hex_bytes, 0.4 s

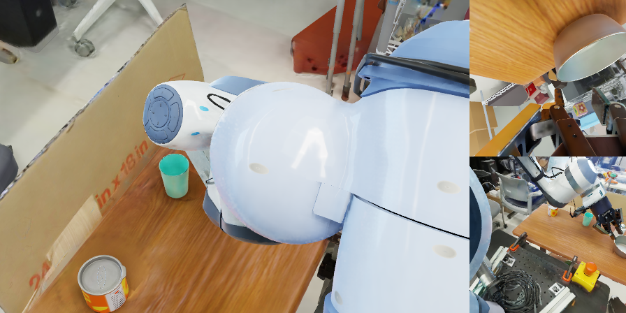R 84 696 688, 49 64 59, -51 -34 79, 36. Camera 798, 0 75 66, 100 0 0

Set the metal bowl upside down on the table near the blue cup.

8038007FE8008047F998A
